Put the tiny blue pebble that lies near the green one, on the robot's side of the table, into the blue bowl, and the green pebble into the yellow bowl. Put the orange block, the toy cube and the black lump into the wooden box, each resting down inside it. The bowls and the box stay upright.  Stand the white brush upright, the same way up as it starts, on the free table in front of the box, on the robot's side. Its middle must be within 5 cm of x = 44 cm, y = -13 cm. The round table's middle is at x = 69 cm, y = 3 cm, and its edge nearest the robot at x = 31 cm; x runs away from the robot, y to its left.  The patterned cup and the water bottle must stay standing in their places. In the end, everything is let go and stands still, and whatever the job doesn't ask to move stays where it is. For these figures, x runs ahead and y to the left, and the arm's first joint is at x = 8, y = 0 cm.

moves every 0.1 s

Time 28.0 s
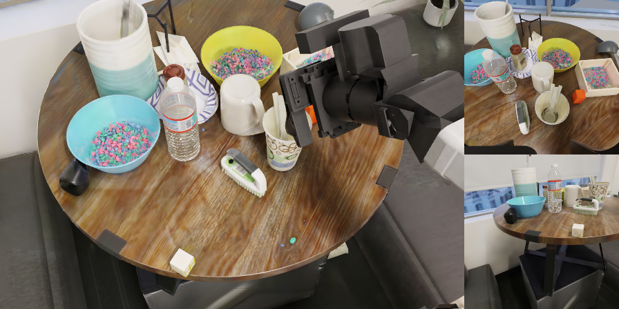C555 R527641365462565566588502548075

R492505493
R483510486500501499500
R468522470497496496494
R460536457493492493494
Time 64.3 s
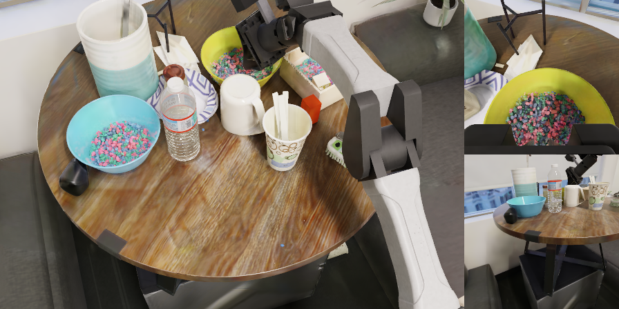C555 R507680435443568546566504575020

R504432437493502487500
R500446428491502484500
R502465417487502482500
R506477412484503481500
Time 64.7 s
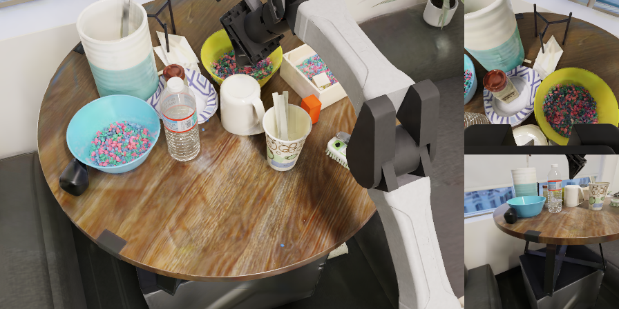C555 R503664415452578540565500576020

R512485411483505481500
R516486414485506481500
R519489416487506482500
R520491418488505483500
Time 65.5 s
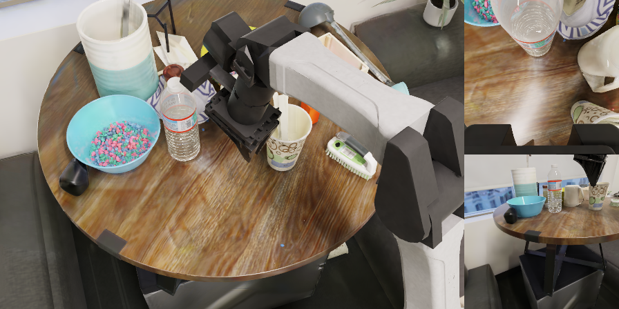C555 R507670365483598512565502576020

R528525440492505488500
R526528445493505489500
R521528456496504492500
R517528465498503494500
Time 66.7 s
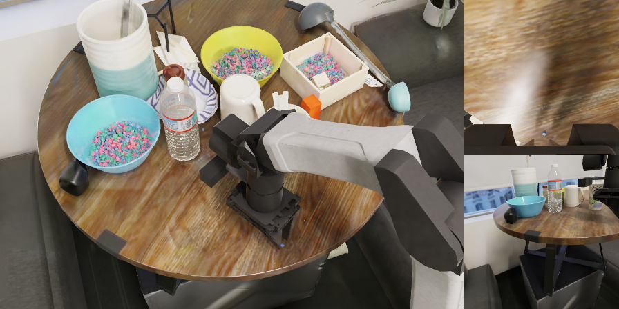C555 R519693339502600496567502574020

R502494501
R502494501
R502494501
R502494501
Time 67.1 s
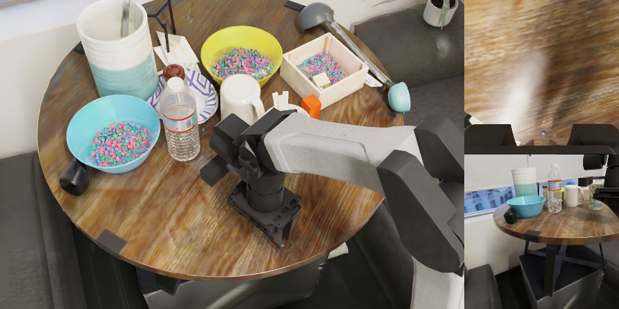C555 R519692339502600497568501574020

R501495501
R502498500
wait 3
R502502498
R504505497
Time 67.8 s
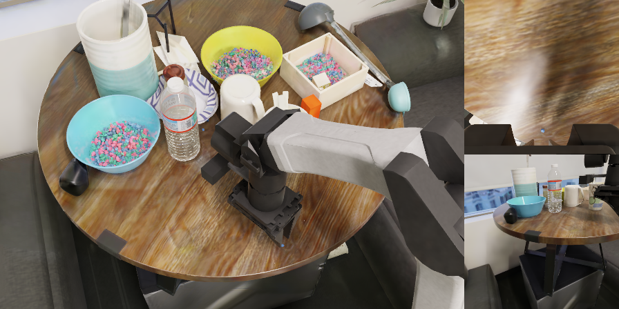C555 R520692339502600498568500573020

R505506497
R503505499
R499505502
R496506505
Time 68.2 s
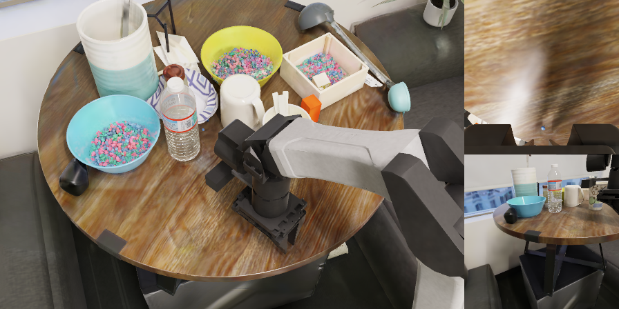C555 R522693337503600497568500573020

R495507505
R495509505
R496511504
R497510504
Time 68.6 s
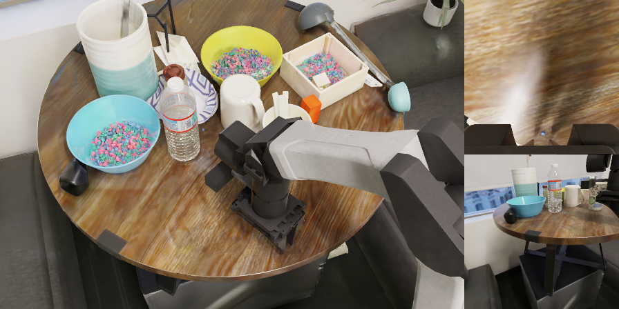C555 R521695337502600498568500573020

R497510503
R497510503
R498511502
R498511502
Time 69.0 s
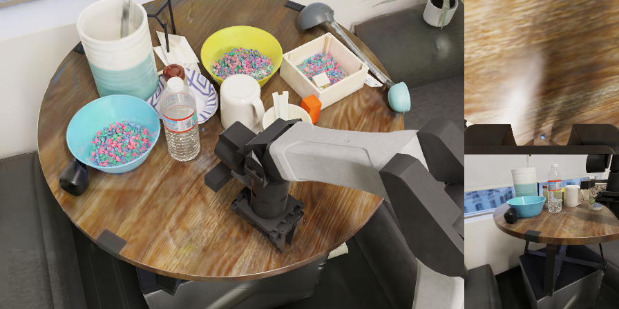C555 R521695338501600499568500573020

R499510501
R499510501
R500510501
R500509501
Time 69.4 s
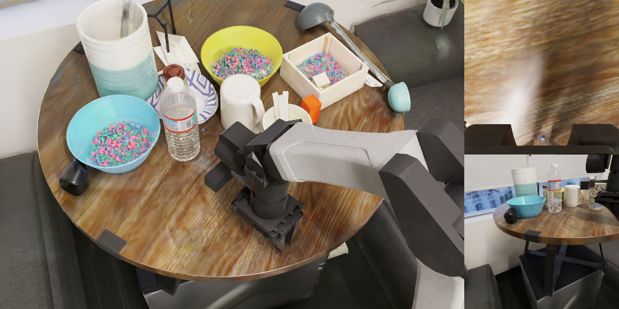C555 R520696338500600499568500573020

R500509500
R500508500
R500505500
R500500500
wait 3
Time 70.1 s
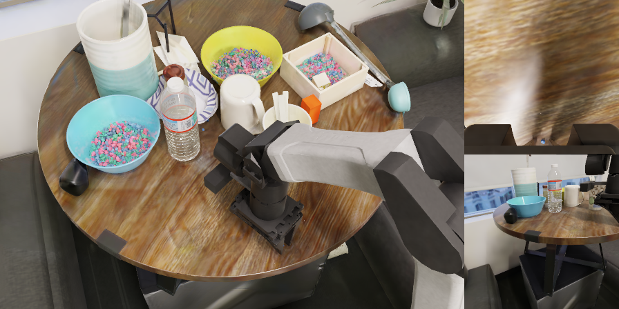C555 R521697338501600499568500573020

R500500500500500500481
R500500500500500500481
R500500500500500500493
hold
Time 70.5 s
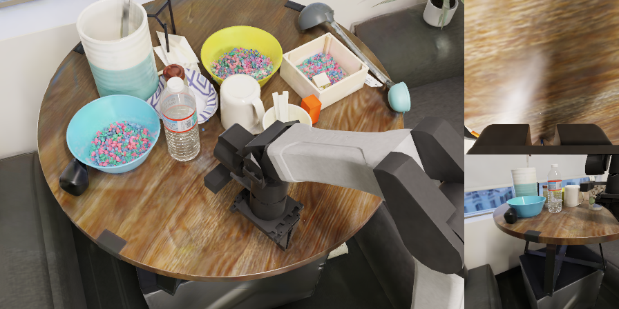C555 R521697338501600499568500573003

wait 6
R505485494497500497498
R511471488495500495498
R490456502501501500498
R468446518508502507498
R443448534515503513498
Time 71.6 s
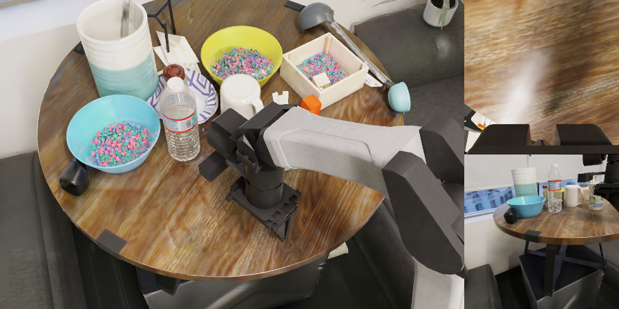C555 R516687341500600500569500573003

R430456539518503516498
R430469536516503514498
R432481534514503512498
R433484536513504512498
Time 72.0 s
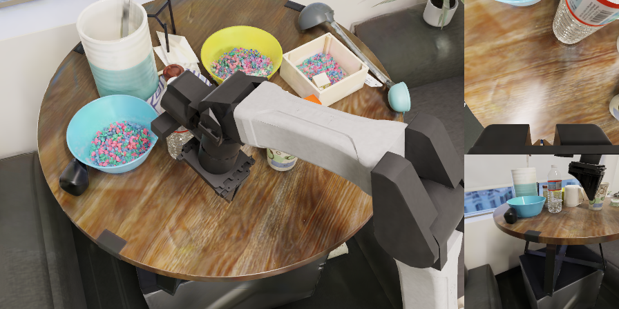C555 R494677353485597517569498572003

R431480538514504513498
R429478540516504515498
R428477540516504516498
R428482540516503516498
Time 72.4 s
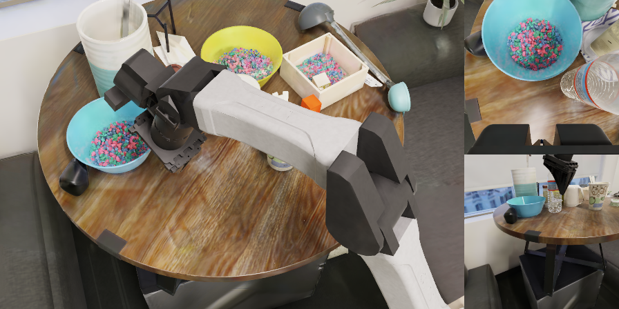C555 R472672365472591532571497570003

R426486540516503516498
R426492544517502518498
R426496548517501520498
R442505547515500519498
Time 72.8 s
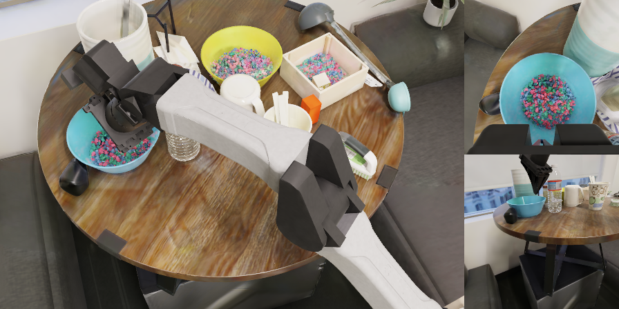C555 R449673378458578546572498569003

R456511546512499517498
R475520538508499511498
R484525535506499508498
R490524528504499505498
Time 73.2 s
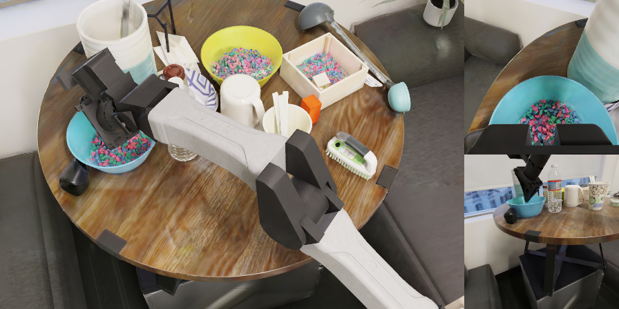C555 R442683388452572551573500569003

R491522520503499503498
R491517511502498502498
R490512507502498501498
R492502505502498502498
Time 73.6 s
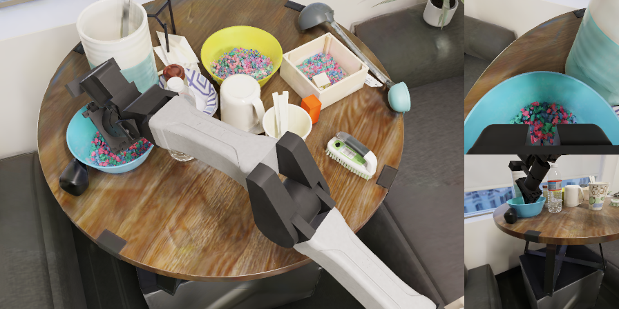C555 R442692391453572551573500568003

R492494504502498503498
R494491503502498503498
R494491502502498502498
R494491502502498502498
R495491502502498502498
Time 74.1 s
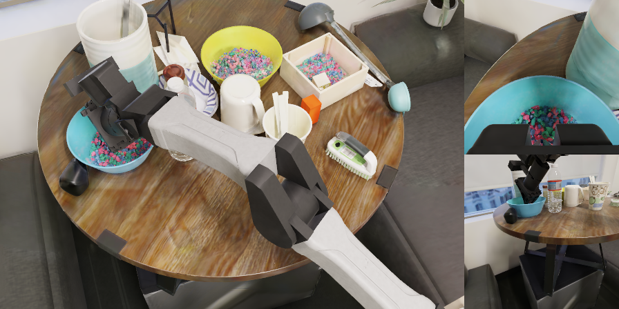C555 R441690392452571552573500568003

R497495501
hold
hold
hold
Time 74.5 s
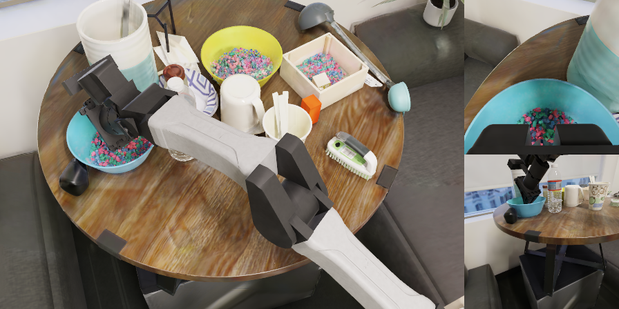C555 R440690392451570551572500569003

hold
R500500501500500501514
R500499501500500501513
R500500500500500500512
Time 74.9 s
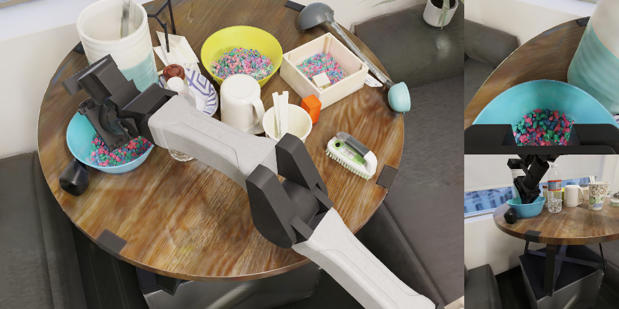C555 R440689392450570551572500569016

R500501499
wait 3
R505489496
R509478492499501497500
R508456491503507501500
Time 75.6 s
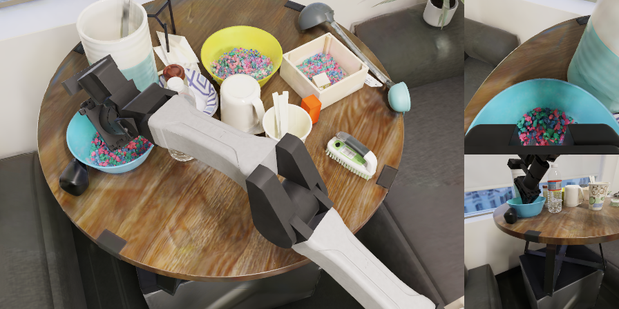C555 R441690392451571551572500569014

R505431491509513507500
R498424478513518510517
R490424463515520513517
R483438458516521515521
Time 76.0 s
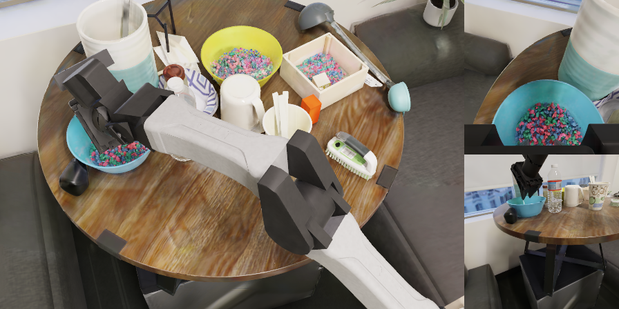C555 R441675383457565563580496560036

R484457459515522514512
R489477466513524513521
R496488472512526511511
R498492475513526511518
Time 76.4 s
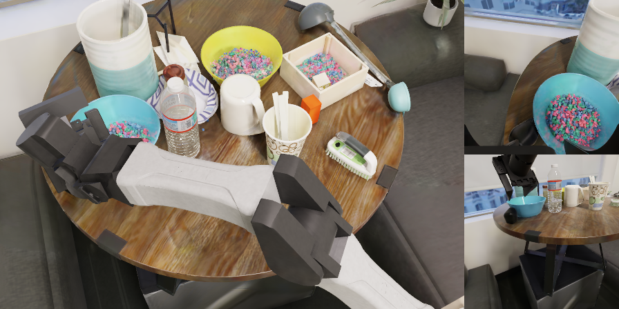C555 R434673367464554576589495546062

R498491478514527513509
R499502479514527512506
R499516475514527509500
R493532477512524507500
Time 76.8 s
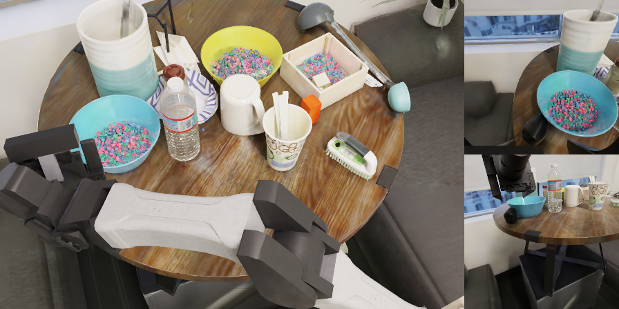C555 R431674359477540589597499526069

R487538482511520507500
R489529499508515507500
R492518515506511508500
R499504521504508506500
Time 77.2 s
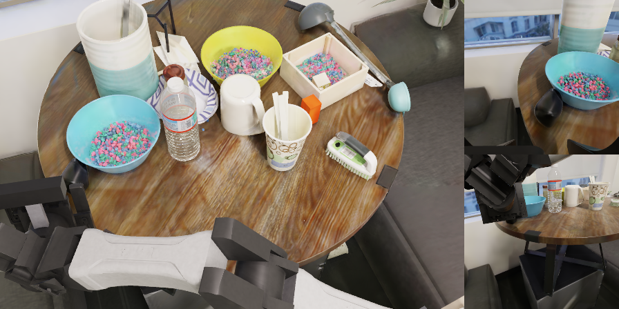C555 R425687354484534593599501517069

R503497524503507505500
R504494518503506504500
R502495511503504503500
R501498504502503502500
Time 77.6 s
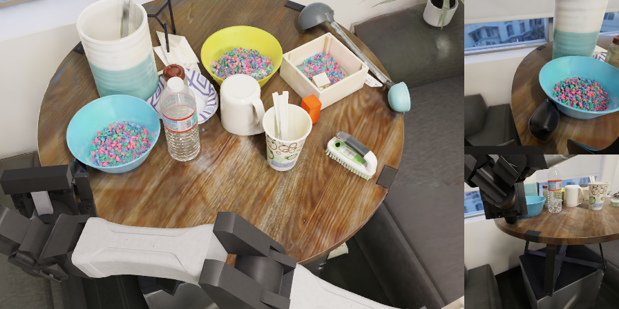C555 R426686360487533594599503513069

R501500502502502502500
R501500502502502502500
R502500502
R503501501
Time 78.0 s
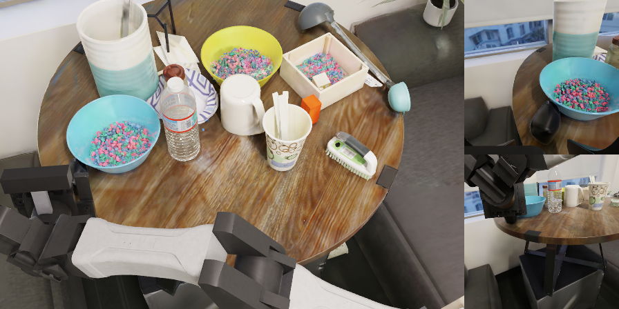C555 R425686360487531594599505512069

R503502500
R502500500
R501498501
R500497500
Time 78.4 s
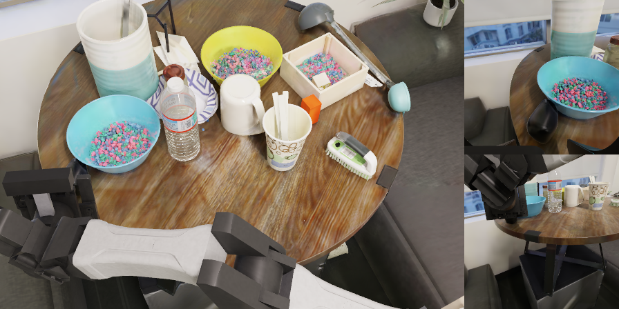C555 R426687360489531595599504511069

R500497500
R499496500
R499496500
R499496500
R499496500
R499496500
R499496500
R499496500
R499496500
R499496500
R499496500
R499496500
R499496500
R499497500
R499498507500501502500
R498500513500502504500
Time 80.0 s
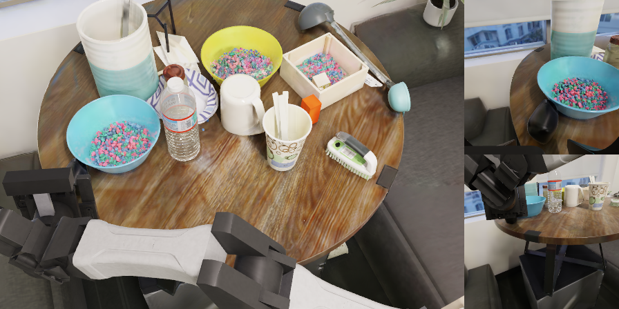C555 R425686360488530595599505511069

R497504518500501503500
R499513521
R500523520
R500529516499499496500
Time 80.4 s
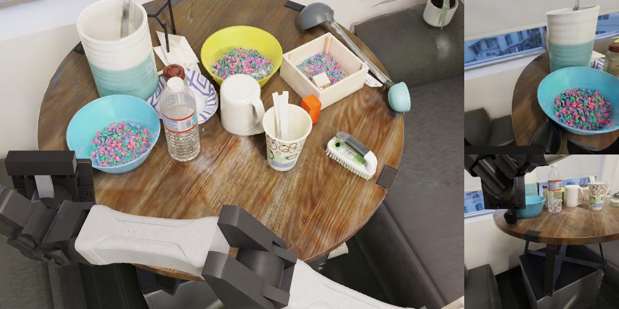C555 R425681366489528595599512508069

R499534511498498495500
R498534508498498495500
R497532508498498495500
R498530509499498495500
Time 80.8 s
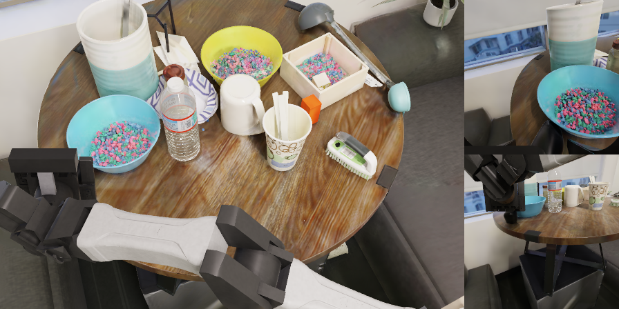C555 R424683369489528595599512508069

R500529510499498495500
R501529508498498494500
R501529506498498495500
R501530503498498494500
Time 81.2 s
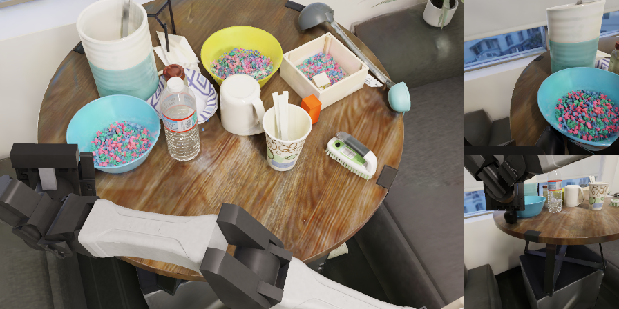C555 R424683371488528595599513508069

R501530501498498494500
R501529501498499494500
R502529501498499494500
R502527501498499494500
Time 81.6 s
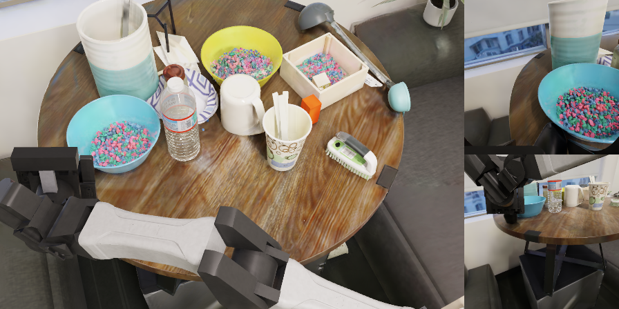C555 R423687371488529595599511509069

R504519500499499495500
R503508501499499497500
R502501501
R500494501
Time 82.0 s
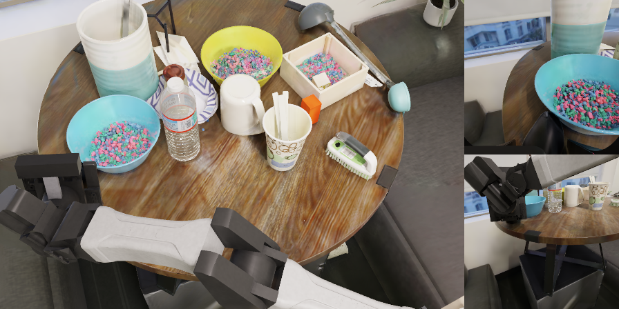C555 R425693371489531594599506510069

R499493500
R499493500
R498492500
R498492500
R498492500
R498493500
R499493500
R499493500
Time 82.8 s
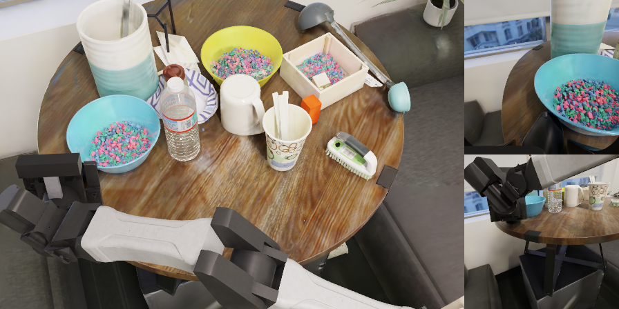C555 R425693371489531594599506510069

R499493499
R499493499
R499494500
R499497499
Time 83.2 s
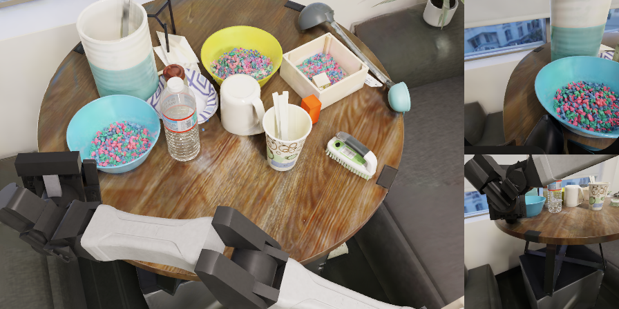C555 R424691371488530595599508510069

hold
hold
R500501499500500500460
R500501500500501500460
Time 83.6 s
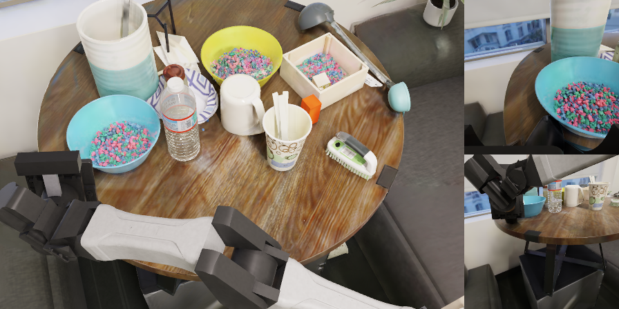C555 R424691371488530595599508510051

R500501500500501500460
R500501500500501500460
R500501500500501500460
R501504500500501500460
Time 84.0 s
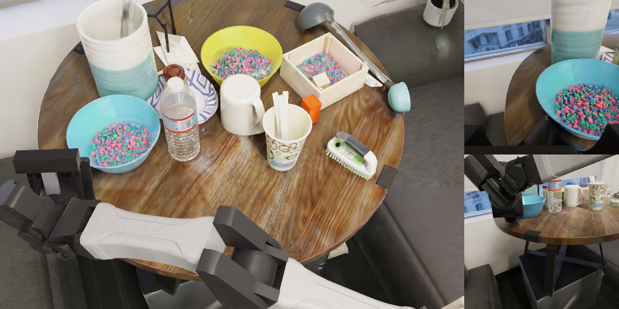C555 R424689371488530595599508510046

R501506500
R502508501
R502508500
R502507500
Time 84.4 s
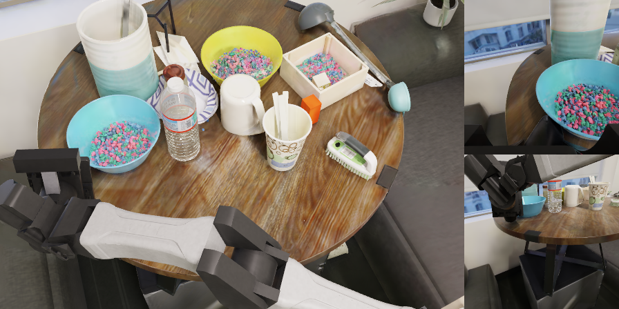C555 R424689371488530595599509510046

R501507500
R502507501
R502506501
R501503500
hold
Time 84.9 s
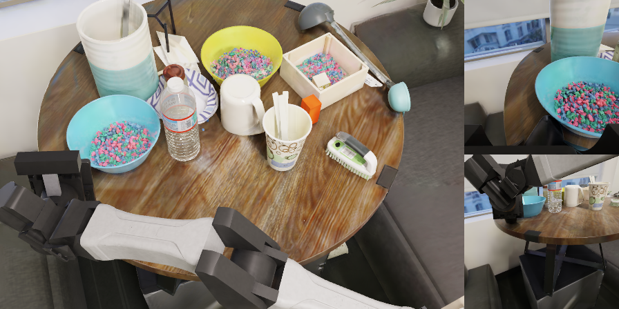C555 R424691371489530595599508509046

hold
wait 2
R502494494500500498490
R504488488500500497490
R506483484500501496490
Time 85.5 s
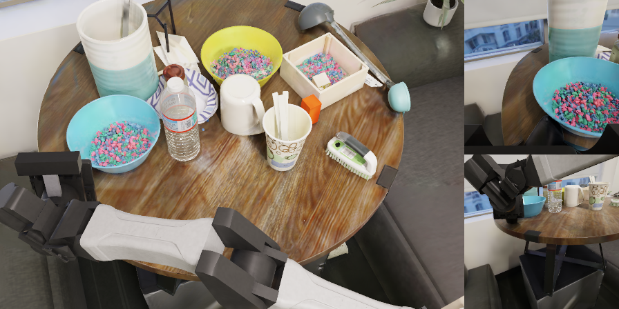C555 R425691371491530595599507508046

R506477479499500496490
R506466471499499499490
R505455465498498503490
R517446471497499504490
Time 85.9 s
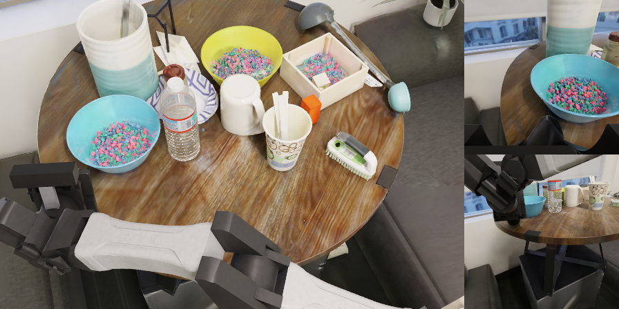C555 R428689363492532594600502508046

R527439479496500506490
R543439492495502505490
R551442499494502505490
R561450508493502504490
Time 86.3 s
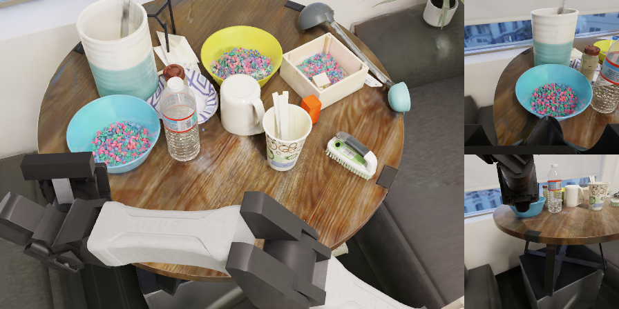C555 R441675358493536593600501506046

R567456513492502502490
R570460519491501501490
R568460523491500502490
R566461527490499501490
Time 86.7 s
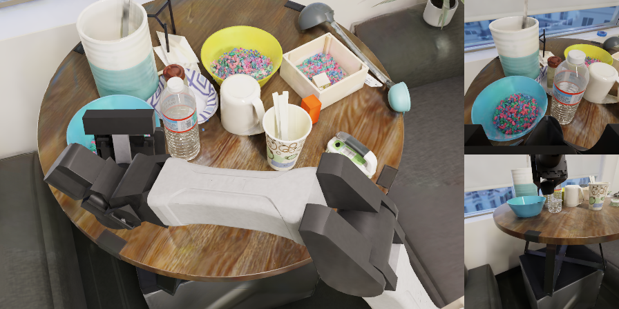C555 R464665366499543590600501500046

R563463530491498500490
R557467532491498500490
R555474532491497498490
R551480534491496498490
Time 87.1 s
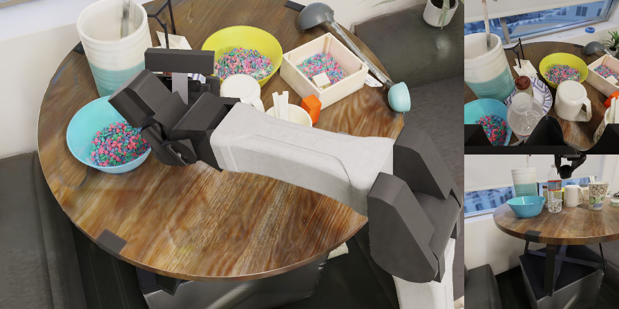C555 R483655380504549587600501495046

R550483535490495497490
R549484540491495498490
R548481545492495500490
R544480548495495502490
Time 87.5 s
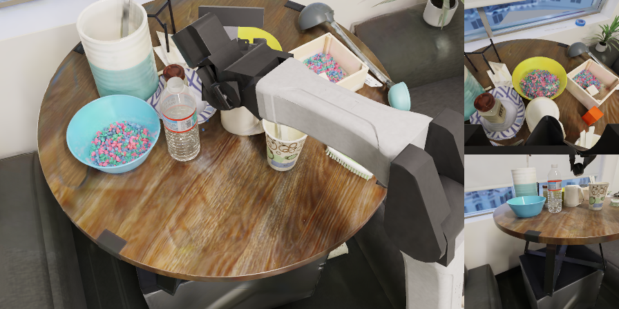C555 R502653396509557582600498490046

R540486550496495502490
R537501549495495500490
R535513549493494499490
R537523548493494499490
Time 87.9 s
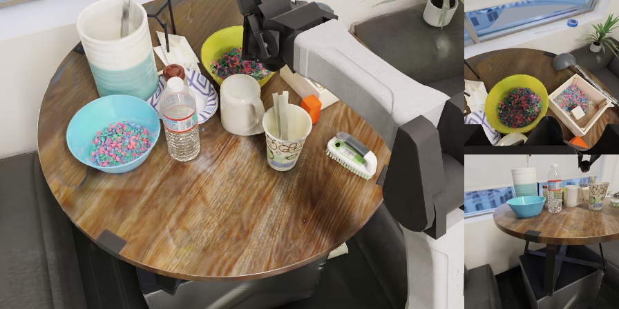C555 R518653414511560579599499487046

R540524548493495500490
R542526548494496500490
R541526549496496500490
R539531547497496500490
